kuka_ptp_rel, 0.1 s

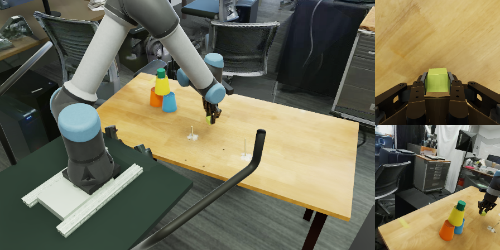R joints -204 -53 110 -147 -90 4, 575 -110 57, 0 0 -100, -46 -89 0, 31. Camera -427 -711 909, 64 47 -61, 59 -81 0

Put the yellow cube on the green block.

PTP_REL {A1 0.23, A2 -0.16, A3 -0.12, A4 0.24, A5 0.00, A6 0.22}
GRIP(0.3)
